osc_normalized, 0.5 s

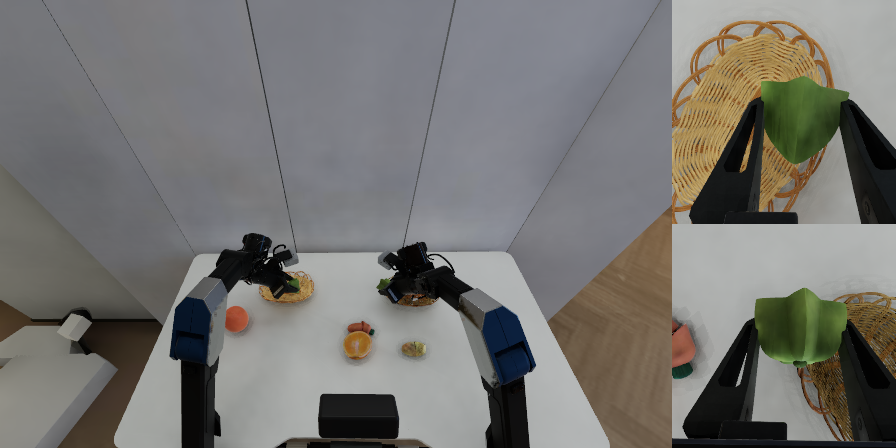R 436 -106 102, 41 44 -80, 73 -69 0, 45. L 436 178 107, 26 -55 -80, -89 -46 3, 43. Camera -47 11 863, 70 4 -71, 3 -100 -3

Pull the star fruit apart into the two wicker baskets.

[0.182, -0.256, -0.272, -0.053, 0.037, -0.105, 1.00, 0.201, -0.040, -0.235, 0.087, 0.017, 0.284, 0.35]
